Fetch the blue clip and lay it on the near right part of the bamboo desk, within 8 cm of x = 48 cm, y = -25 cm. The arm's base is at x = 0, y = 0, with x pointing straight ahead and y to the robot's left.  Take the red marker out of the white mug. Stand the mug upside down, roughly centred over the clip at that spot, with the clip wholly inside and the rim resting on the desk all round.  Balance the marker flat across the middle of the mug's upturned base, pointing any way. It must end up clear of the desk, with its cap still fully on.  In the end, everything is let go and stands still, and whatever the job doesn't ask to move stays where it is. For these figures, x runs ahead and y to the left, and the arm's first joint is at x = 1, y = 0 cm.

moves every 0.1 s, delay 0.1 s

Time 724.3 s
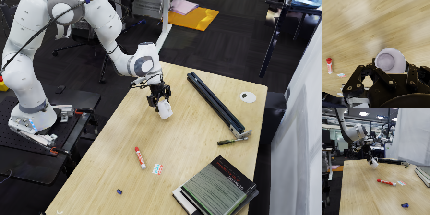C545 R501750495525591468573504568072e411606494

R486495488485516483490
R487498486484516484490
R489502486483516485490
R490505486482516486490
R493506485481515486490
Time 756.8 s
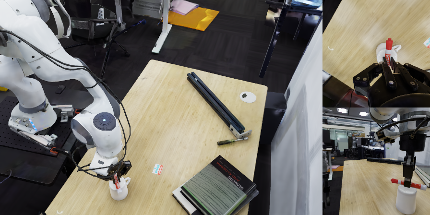C545 R455740387499600500593501536016e388595441

R502501499
hold
R500498502
R499498502
R499498503
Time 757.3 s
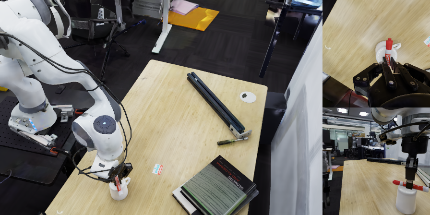C545 R456741387500600500593500536016e389596440

R499498503
R499498503
R499498503
R499498502
R499498502
R498498502
R498498501
R498498501
R498498501
R498499502
R498499502
R498500501
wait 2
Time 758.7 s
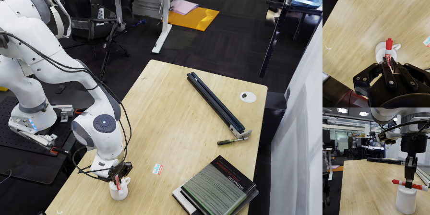C545 R455741387500600500593500536016e388596441

hold
hold
R500500500500500500528
R500500500500500500528
R500500500500500500528
R500500500500500500519
